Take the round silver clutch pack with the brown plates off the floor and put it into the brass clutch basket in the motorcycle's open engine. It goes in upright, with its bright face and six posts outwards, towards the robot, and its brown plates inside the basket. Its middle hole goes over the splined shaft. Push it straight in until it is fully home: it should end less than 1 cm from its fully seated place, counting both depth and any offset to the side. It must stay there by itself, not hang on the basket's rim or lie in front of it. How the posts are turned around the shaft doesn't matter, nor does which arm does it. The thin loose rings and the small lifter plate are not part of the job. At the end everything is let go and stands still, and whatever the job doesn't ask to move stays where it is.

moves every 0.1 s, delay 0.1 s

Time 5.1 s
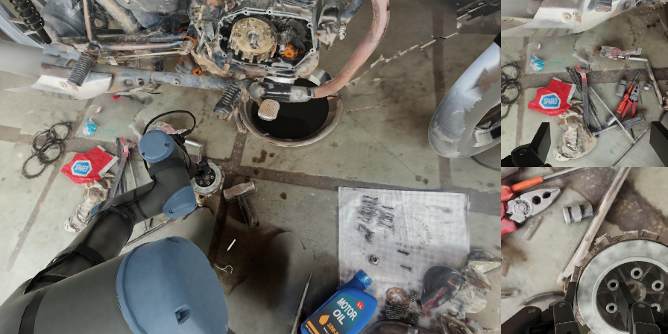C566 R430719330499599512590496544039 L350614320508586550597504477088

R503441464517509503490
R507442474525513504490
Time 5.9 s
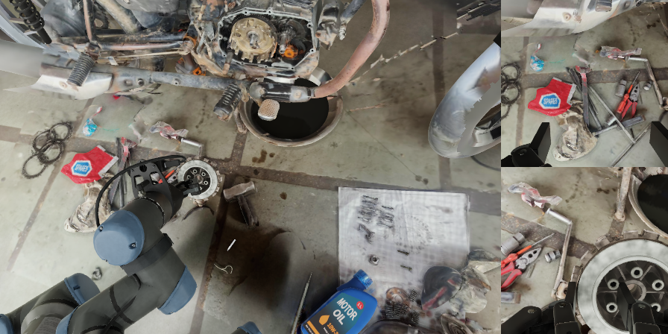C566 R440669317504574567599489506039 L350614320508586550597504477088

R525428506528515504490
R525430509529516504490
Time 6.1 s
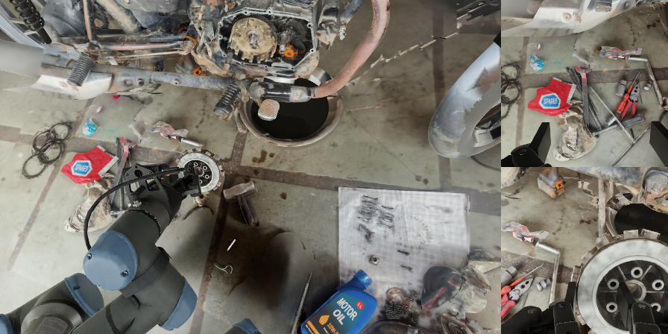C566 R444655317509561579600491495039 L350614320508586550597504477088

R526441519529514503490
R527446525528511503490
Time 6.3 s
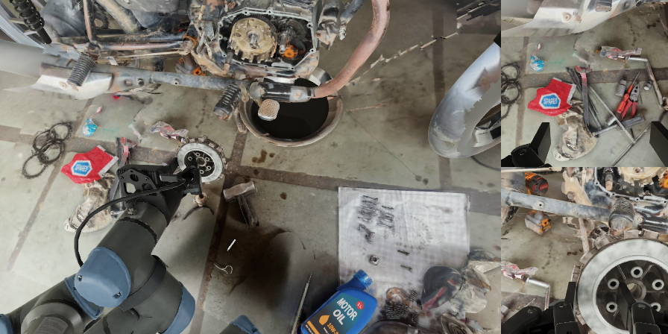C566 R449643320516546588599496484039 L350614320508586550597504477088

R531462543523505500490
R533470555520500498490
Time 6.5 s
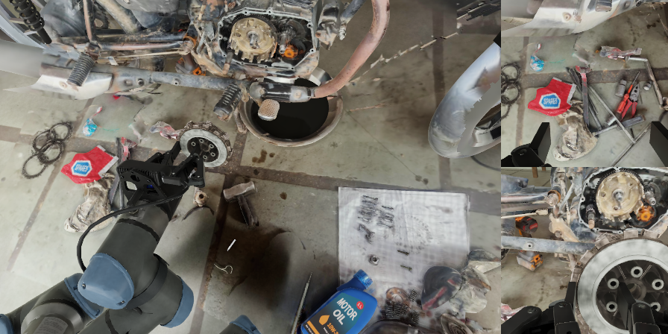C566 R452637325519535592598499480039 L350614320508586550597504477088

R533486568517497496490
R530495570516497496490
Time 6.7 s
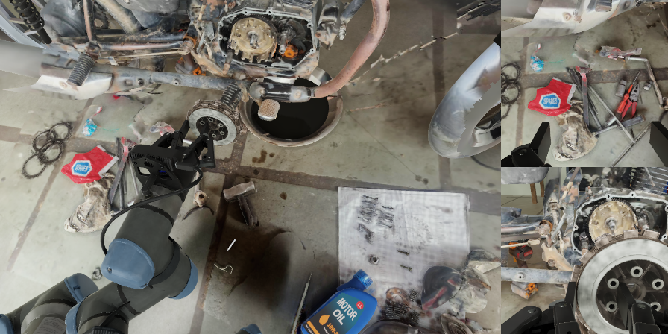C566 R458632335519523595598500480039 L350614320508586550597504477088

R527503568515497497490
R525503566516497497490
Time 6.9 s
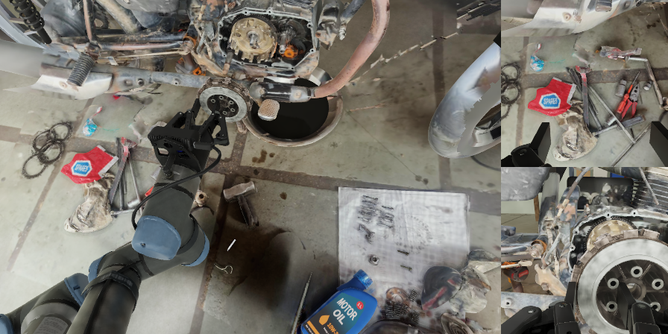C566 R463632348518513598598500482039 L350614320508586550597504477088

R521506555511498498490
R517509547507499499490
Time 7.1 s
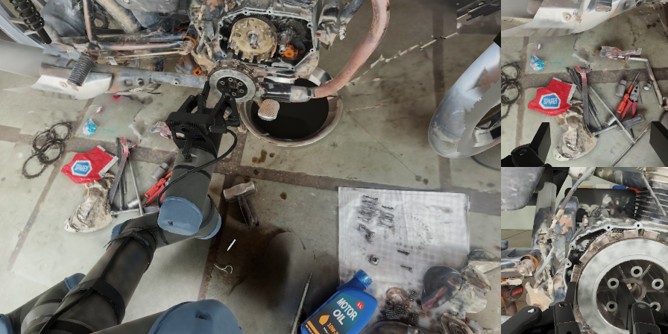C566 R469634363515502599599500485039 L350614320508586550597504477088

R513513539
R511515539
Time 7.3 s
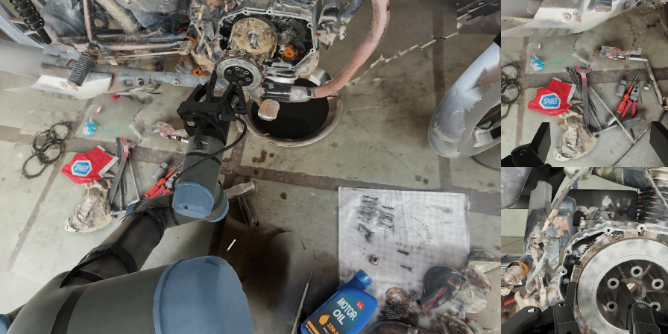C566 R470635368515501599599500485039 L350614320508586550597504477088

R508514532
R507511525
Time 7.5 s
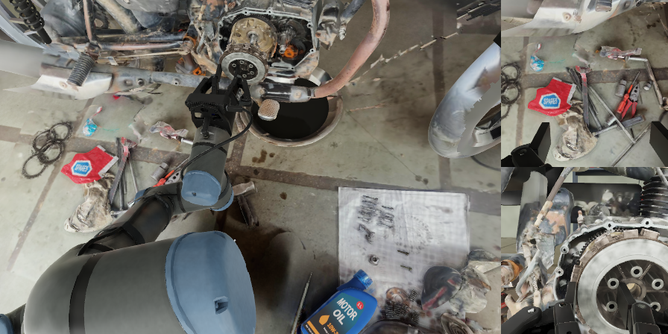C566 R472638375515500599599500485039 L350614320508586550597504477088

R504506513
R502502506
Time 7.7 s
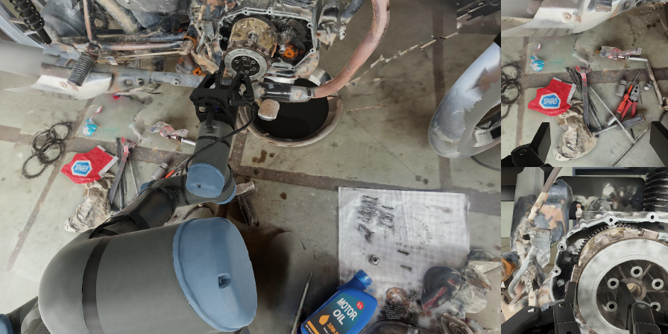C566 R473640379515500599599500485039 L350614320508586550597504477088

hold
hold
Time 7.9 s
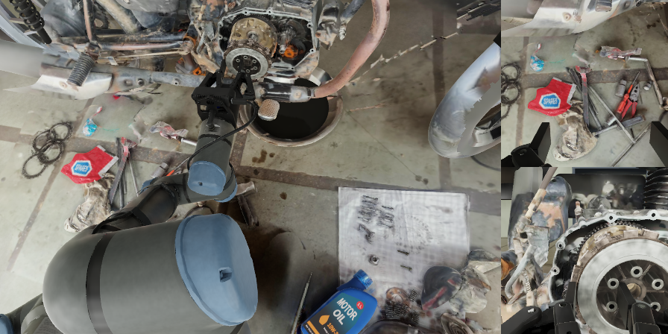C566 R473641380515500599599500485039 L350614320508586550597504477088

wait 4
R501499505
R502500510
R503501514
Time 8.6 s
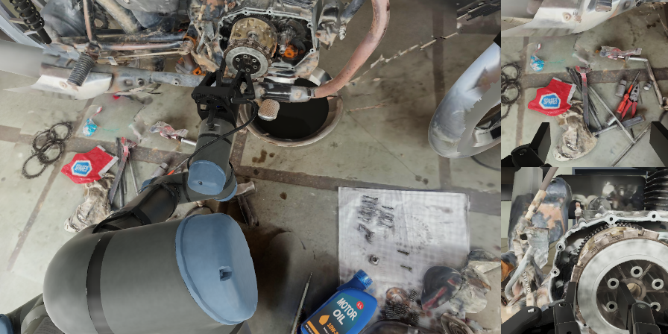C566 R474640381515500599599500485039 L350614320508586550597504477088

R503502514
R503501512
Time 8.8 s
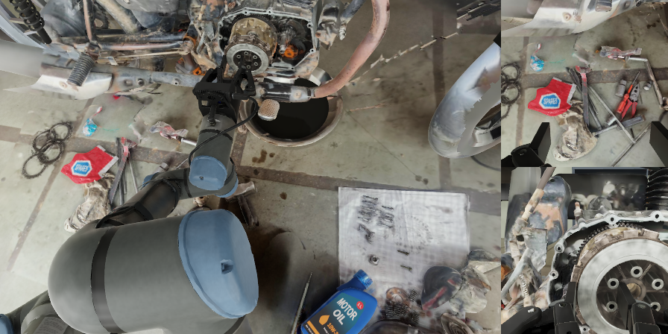C566 R474641383515500599599500485039 L350614320508586550597504477088

R503501511
R502500510
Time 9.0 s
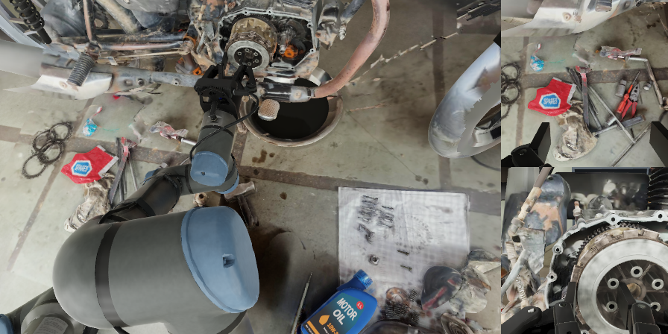C566 R475641386515500599599500485039 L350614320508586550597504477088

R502500511
R502500510
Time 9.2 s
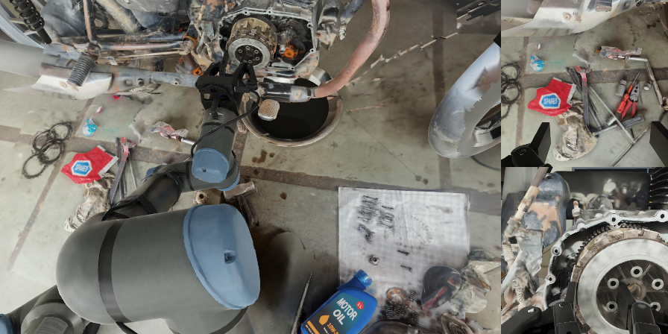C566 R475640388515500599599500485039 L350614320508586550597504477088

R503501510
R502501508
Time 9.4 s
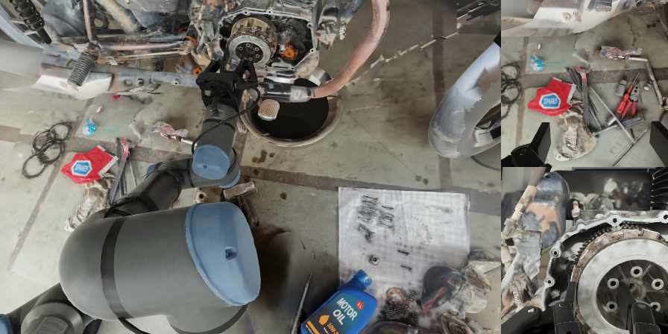C566 R475640390515500599599500485039 L350614320508586550597504477088

R502501507
R502501506
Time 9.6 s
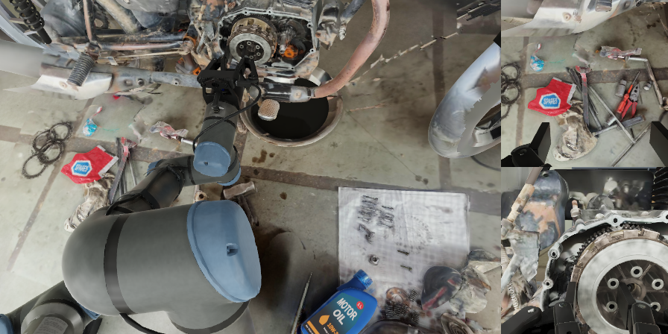C566 R476641391515500599599500485039 L350614320508586550597504477088

R502501507
R501501505
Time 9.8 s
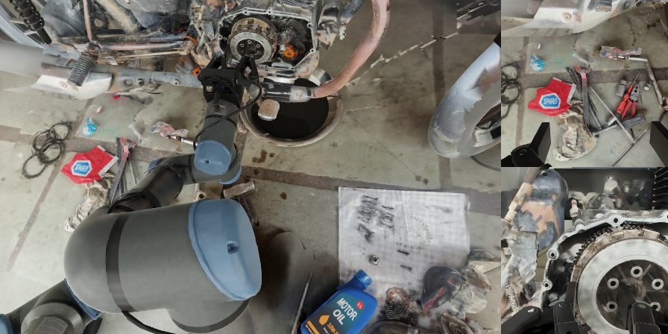C566 R476641392515500599599500485039 L350614320508586550597504477088

R500501502
hold
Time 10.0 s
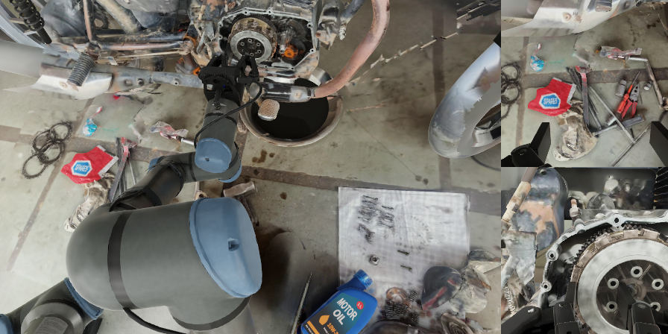C566 R476641393515500599599500485039 L350614320508586550597504477088

hold
R500501500499500500514
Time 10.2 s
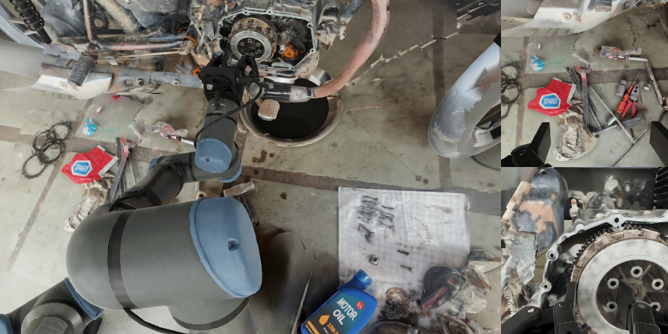C566 R476641393515500599599500485039 L350614320508586550597504477088

R500501500499500500512
R500501500500500500512
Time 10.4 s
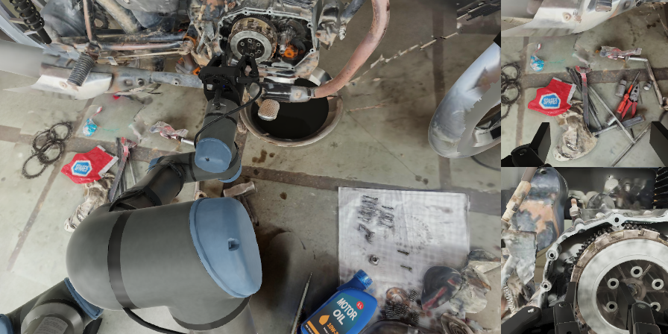C566 R476641393515500599599500485041 L350614320508586550597504477088

R500500499500500500506
R500501496
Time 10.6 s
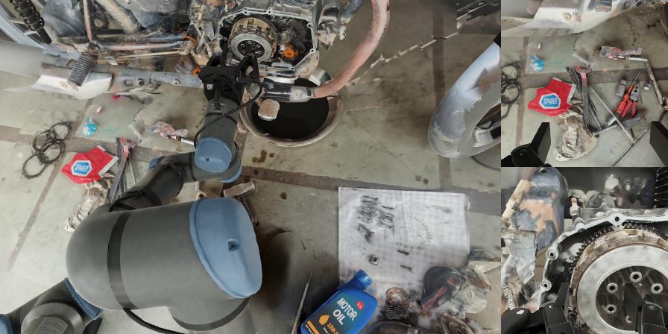C566 R476641393515500599599500485051 L350614320508586550597504477088

R499503494
R498501490
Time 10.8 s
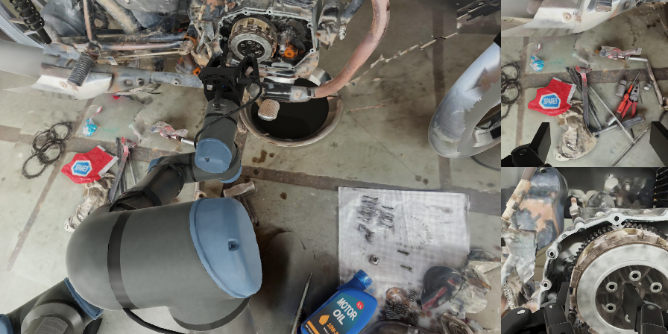C566 R476641392515500599599500485050 L350614320508586550597504477088

R497500489
R505499490500501500538
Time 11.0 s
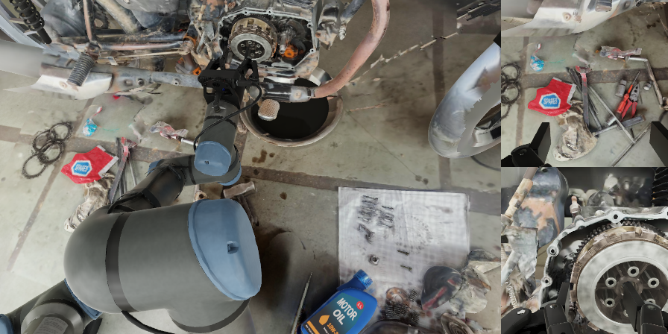C566 R476641390515500599599500485050 L350614320508586550597504477088

R512499493500502500538
R520498495500504500537
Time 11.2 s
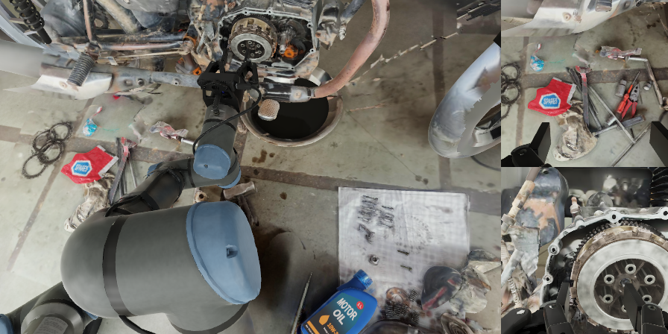C566 R476641389516500599599500484058 L350614320508586550597504477088

R521499495500505500524
R517499500500504500510
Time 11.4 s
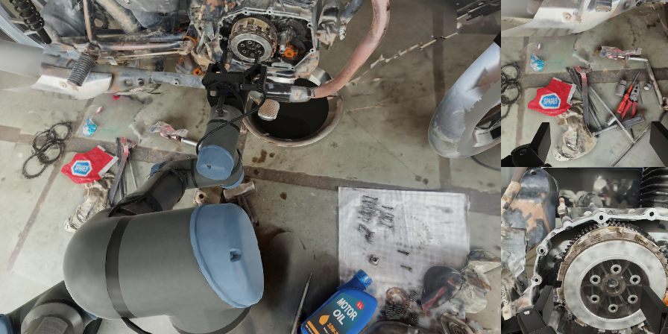C566 R481641388519500598598500481088 L350614320508586550597504477088

R512499505
R506500510
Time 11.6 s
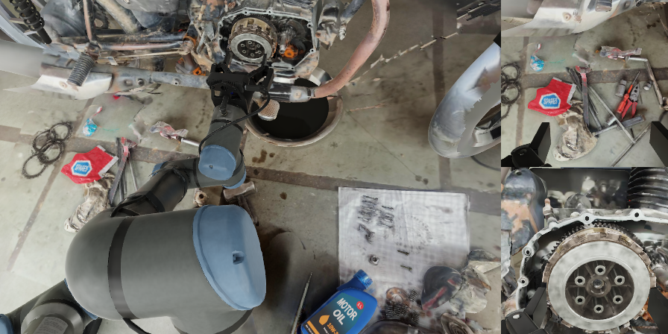C566 R483641388521500598598500479088 L350614320508586550597504477088

R504502511
R502502511
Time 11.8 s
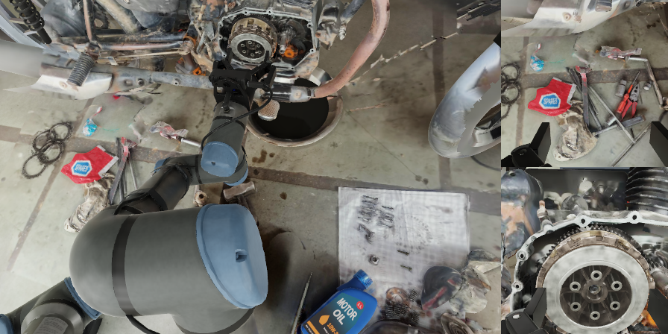C566 R484640390521500598598500479088 L350614320508586550597504477088

R503502510
R502502507
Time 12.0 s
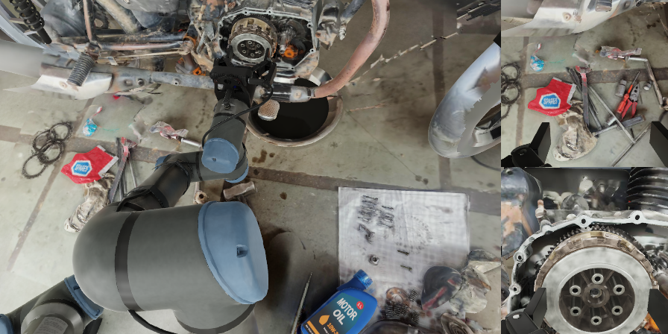C566 R484640392521500598598500479088 L350614320508586550597504477088

R502502505
R501502504
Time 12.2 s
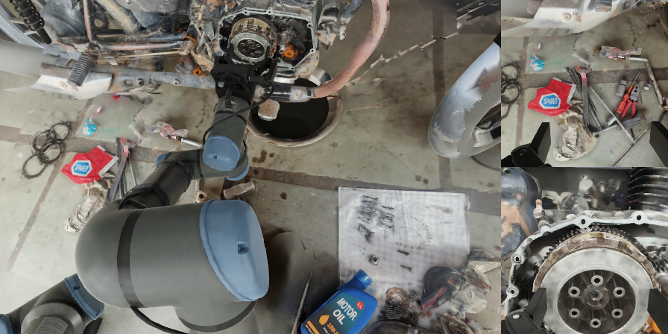C566 R485640393521500598598500479088 L350614320508586550597504477088

R501503504
R500503503
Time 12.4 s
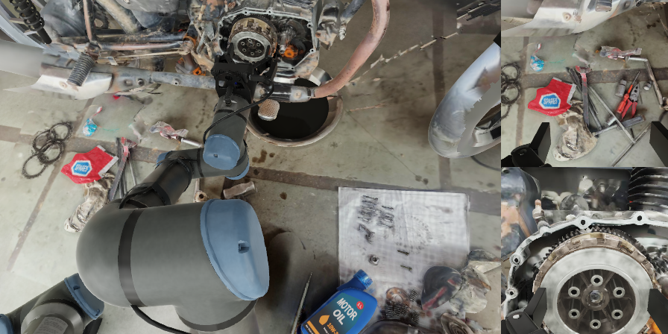C566 R485640394521500598598500479088 L350614320508586550597504477088

R500503501
R500502501
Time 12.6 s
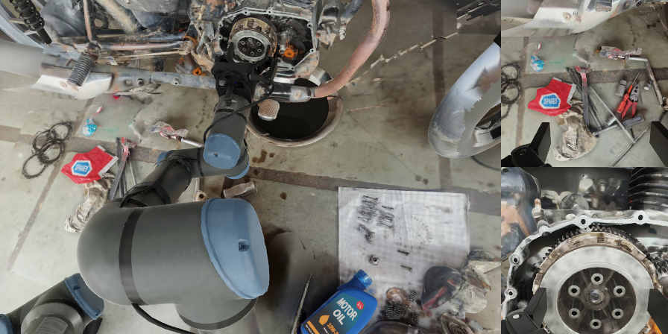C566 R485640394521500598598500479088 L350614320508586550597504477088

R500502500
R500502500
R500502500
R500502500
R500502500
R500502500
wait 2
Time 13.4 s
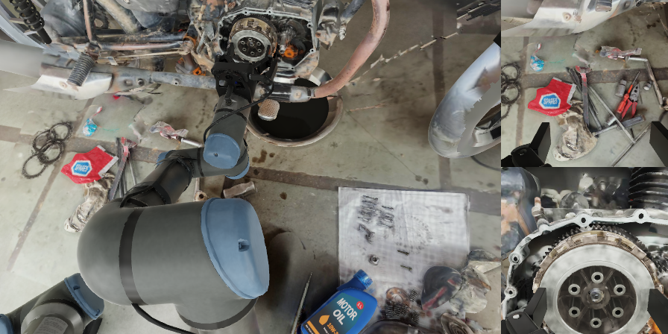C566 R485641394521500598598500479088 L350614320508586550597504477088

hold
R498500493
R497500485
R493495470
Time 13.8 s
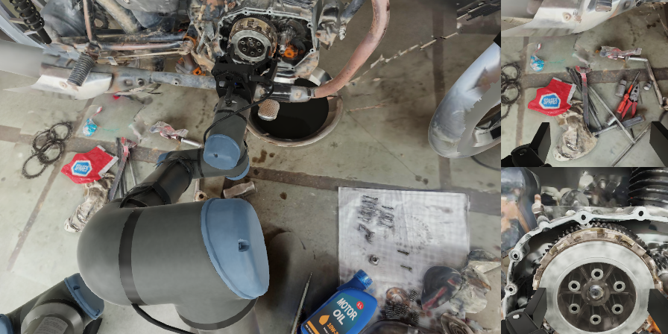C566 R485641393521501598598500479088 L350614320508586550597504477088

R491491461
R490486457
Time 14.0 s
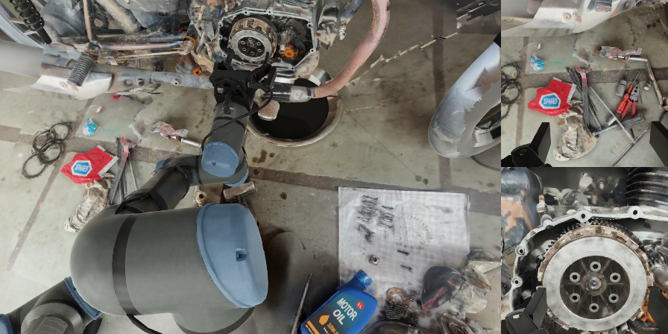C566 R484641387521501598598500479088 L350614320508586550597504477088

R491485459
R493486469
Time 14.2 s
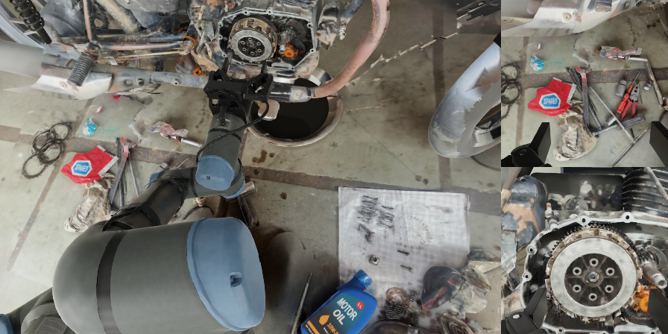C566 R482638378521501598598500479088 L350614320508586550597504477088

R495490477
R498494490
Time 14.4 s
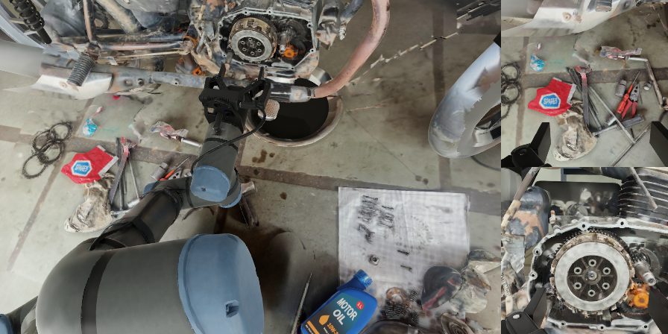C566 R481637373521501598598500479088 L350614320508586550597504477088

R499496495
R499497500
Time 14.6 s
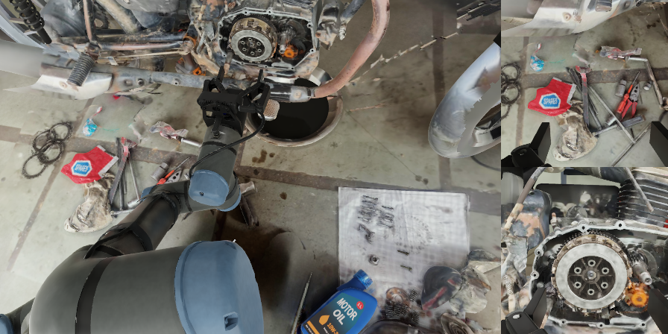C566 R480636372521501598598500479088 L350614320508586550597504477088

R499497500
R500497500
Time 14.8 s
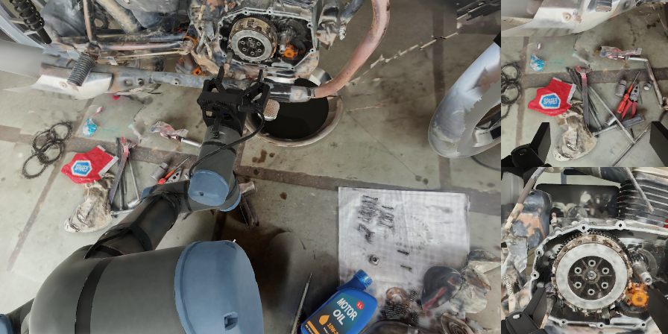C566 R480636372521501598598500479088 L350614320508586550597504477088

R500498500
R500498500
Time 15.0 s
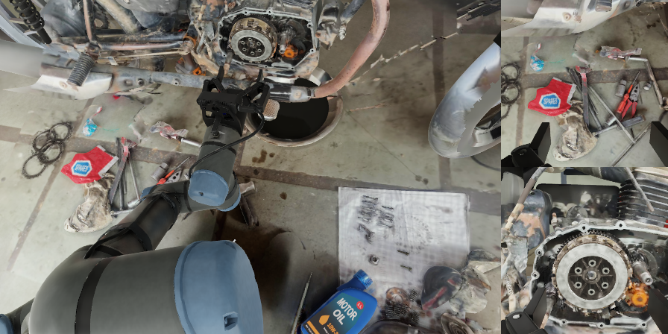C566 R480636372521501598598500479088 L350614320508586550597504477088

R500497500
R500497500
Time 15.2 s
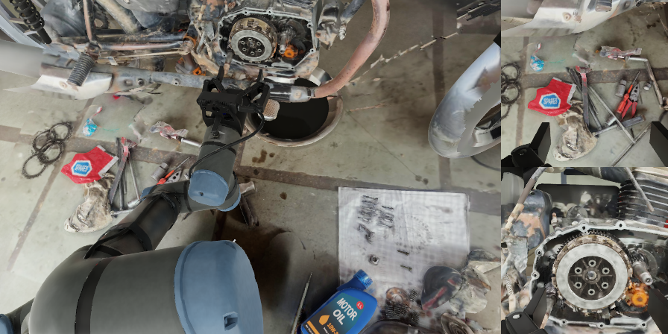C566 R480636372521501598598500479088 L350614320508586550597504477088

R500498500
R500498500
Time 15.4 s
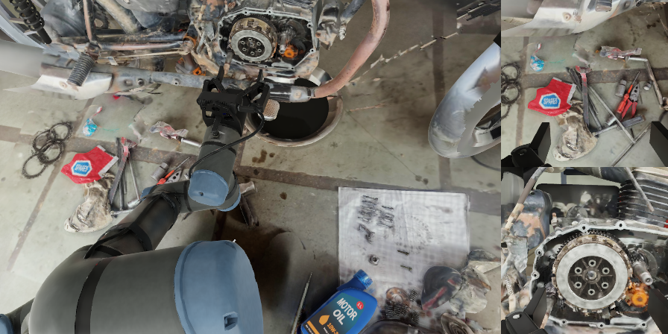C566 R480636372521501598598500479088 L350614320508586550597504477088

R500497500
R500498500
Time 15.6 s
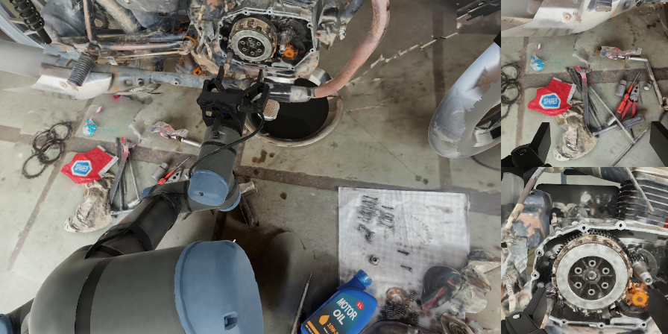C566 R480636372521501598598500479088 L350614320508586550597504477088

R500498500
R500498500
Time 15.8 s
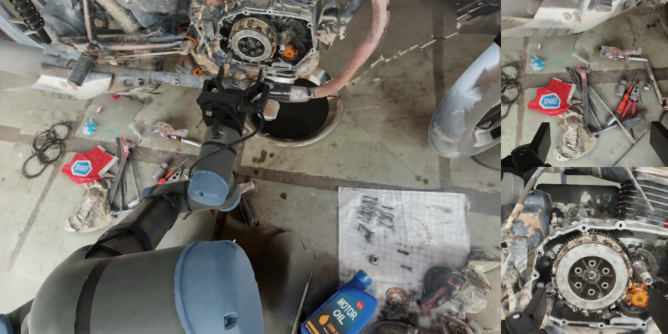C566 R480636372521501598598500479088 L350614320508586550597504477088

R500498500
R500498500
R500498500
done
